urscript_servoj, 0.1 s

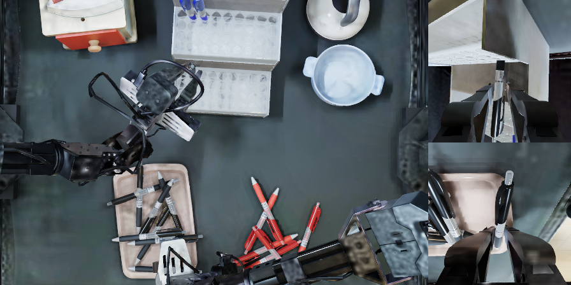R joints 24 46 -28 -8 54 -157, -231 94 25, -3 31 -95, -100 -8 1, 10. L joints -2 15 39 105 51 -143, 145 36 102, 73 -57 -38, 60 80 -3, 15. Camera 1 1 852, 2 -1 -100, 1 -100 1
servoj([0.4154, 0.7968, -0.4942, -0.1313, 0.9467, -2.7331]) # right
rq_move(214) # right
servoj([-0.0275, 0.2538, 0.6803, 1.8268, 0.8851, -2.5004]) # left
rq_move(194) # left

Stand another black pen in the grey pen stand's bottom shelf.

servoj([0.4103, 0.8004, -0.4834, -0.1337, 0.9519, -2.7290]) # right
rq_move(255) # right
servoj([-0.0275, 0.2538, 0.6803, 1.8257, 0.8851, -2.5004]) # left
rq_move(198) # left
